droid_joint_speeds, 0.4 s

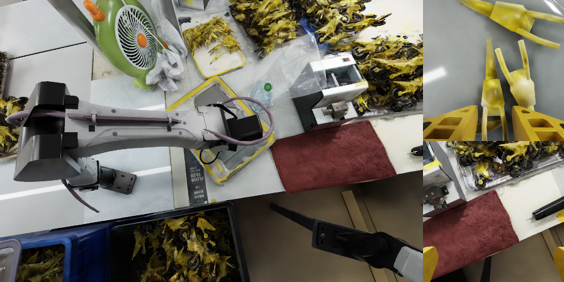R joints -12 77 98 -83 -5 -11, 280 -443 303, 47 -1 -88, 0 -100 1, 94. L joints -64 123 88 -49 -16 -65, 229 36 19, 31 2 -95, 3 -100 -1, 27. Camera 78 2 540, 24 13 -96, 23 -97 -7

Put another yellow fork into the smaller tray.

[0.00, 0.00, 0.00, 0.00, 0.00, 0.00, 0.00, 0.00, 0.00, 0.01, 0.00, 0.00, 0.00, 0.73]
